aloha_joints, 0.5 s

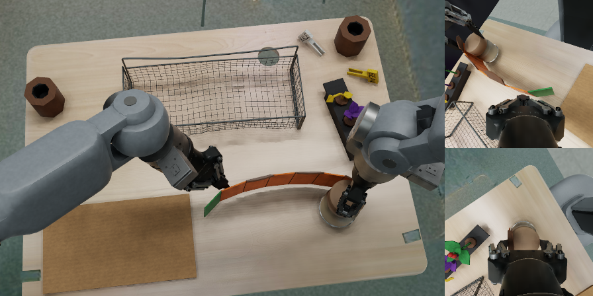R joints 35 53 -120 111 -82 36 -9, 318 -216 91, -6 4 -100, -83 55 7, 70. L joints 22 -51 46 -91 17 -14 59, 368 6 75, -14 -48 -87, -51 78 -35, 0. Camera 100 46 1077, 33 -4 -94, -11 -99 0
[0.390, -0.885, 0.802, -1.592, 0.292, -0.244, 1.022, 0.00, 0.616, 0.926, -2.087, 1.938, -1.429, 0.627, -0.152, 0.69]

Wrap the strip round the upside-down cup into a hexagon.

[0.408, -0.881, 0.805, -1.639, 0.304, -0.194, 1.017, 0.00, 0.616, 0.937, -2.087, 1.940, -1.050, 0.511, -0.368, 0.54]
